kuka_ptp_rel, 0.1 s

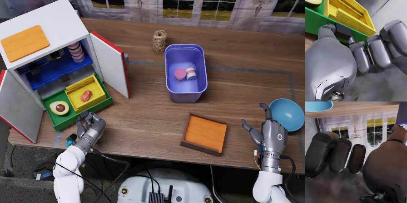R joints -93 -52 -7 -126 -19 -23 -42, 475 -276 167, 75 31 -58, -61 67 -43, 76, tips -67 -120 237, -65 -209 236, -22 -139 132, -6 -145 127, 10 -152 120. L joints 84 -3 -23 -124 -159 -16 48, 448 391 70, 77 62 -14, 61 -78 -14, 32, tips -53 148 222, -53 191 223, -24 151 121, -4 154 117, 18 153 117. Camera 25 59 1118, 44 5 -90, 11 -99 0

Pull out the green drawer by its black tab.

R: GRIP(77.3)
L: PTP_REL {A1 0.67, A2 -0.32, A3 0.19, A4 -0.51, A5 0.08, A6 0.18, A7 -0.18}
L: GRIP(0.0)
